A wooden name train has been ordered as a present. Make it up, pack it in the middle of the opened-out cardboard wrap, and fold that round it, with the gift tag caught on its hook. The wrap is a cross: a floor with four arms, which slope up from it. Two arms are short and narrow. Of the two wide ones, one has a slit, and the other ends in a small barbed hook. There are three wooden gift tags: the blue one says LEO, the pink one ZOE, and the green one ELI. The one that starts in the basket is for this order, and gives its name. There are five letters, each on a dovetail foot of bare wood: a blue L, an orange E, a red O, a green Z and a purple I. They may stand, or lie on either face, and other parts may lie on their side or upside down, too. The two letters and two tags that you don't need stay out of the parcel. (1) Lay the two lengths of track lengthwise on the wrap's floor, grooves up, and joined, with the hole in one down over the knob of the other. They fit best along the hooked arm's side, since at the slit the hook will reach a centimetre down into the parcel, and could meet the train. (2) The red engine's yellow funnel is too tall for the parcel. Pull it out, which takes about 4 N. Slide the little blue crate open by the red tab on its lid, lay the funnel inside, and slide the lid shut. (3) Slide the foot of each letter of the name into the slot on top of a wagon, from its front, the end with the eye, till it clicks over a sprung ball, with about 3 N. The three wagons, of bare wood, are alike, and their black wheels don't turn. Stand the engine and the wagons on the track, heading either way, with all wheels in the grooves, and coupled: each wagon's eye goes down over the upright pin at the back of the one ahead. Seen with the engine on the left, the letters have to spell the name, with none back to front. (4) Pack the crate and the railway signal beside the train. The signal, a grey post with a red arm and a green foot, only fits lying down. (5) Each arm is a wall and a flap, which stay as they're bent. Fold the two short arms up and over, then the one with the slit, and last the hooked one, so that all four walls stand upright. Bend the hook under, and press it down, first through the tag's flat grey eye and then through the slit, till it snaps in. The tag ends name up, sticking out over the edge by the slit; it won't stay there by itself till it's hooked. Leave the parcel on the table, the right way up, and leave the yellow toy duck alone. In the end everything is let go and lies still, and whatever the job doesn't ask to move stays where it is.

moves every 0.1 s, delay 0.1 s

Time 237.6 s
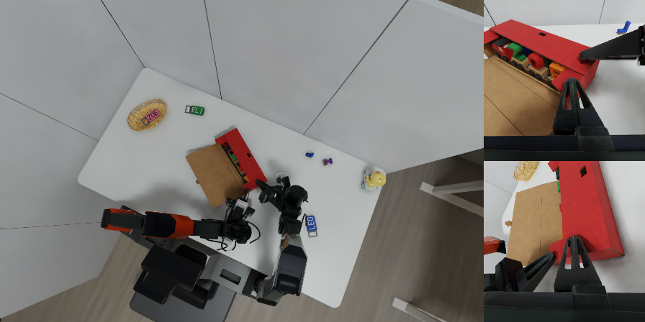C578 R516758285435541564571564530000 L508760278540528587590504457000

R497494498 L457454538493498500500
R494488496 L450461543492498500500
R478475495509499489500 L446470544491498500500
R464462496519498479500 L445472544491498500500
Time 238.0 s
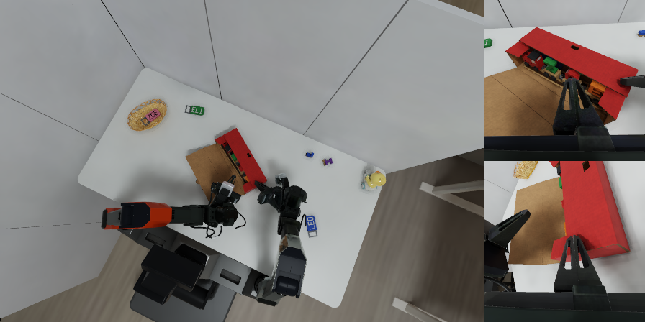C578 R514758283437544564573563528000 L493751291538541583590504457000

R445457494525494473522 L445473544492498499500
R438454495529493470522 L445473545492498498500
R430460494528493470515 L444476544492498497500
R425464493527493471500 L444476545492497496500
